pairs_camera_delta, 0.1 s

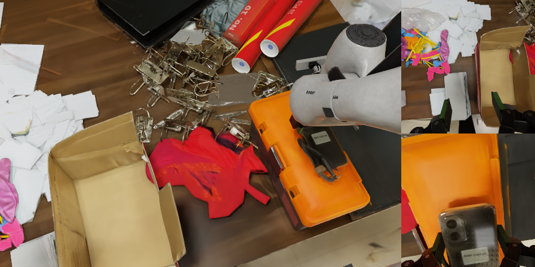R 292 -18 952, 0 46 89, 96 -24 12, 80. L -385 127 595, -10 5 99, 90 -41 12, 66. Camera 1049, 0 -46 -89

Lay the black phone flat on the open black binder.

R: position x=+22 y=-5 z=-7 rotation rx=-0.2 ry=-0.1 rz=-0.2 grip=-19 | L: position x=+26 y=-3 z=+18 rotation rx=-0.9 ry=+1.0 rz=-3.4 grip=-21
